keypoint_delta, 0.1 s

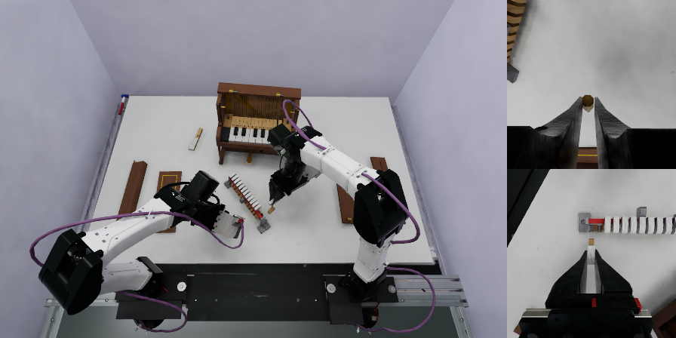R 77 843 396, -12 99 -12, -59 3 81, 9. L -111 896 357, 45 89 13, -35 31 -89, 11. Camera 971, 1 86 51, 100 -1 0

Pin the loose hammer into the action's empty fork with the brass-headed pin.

R497502501493501508504500495 L495511507564458507555459486
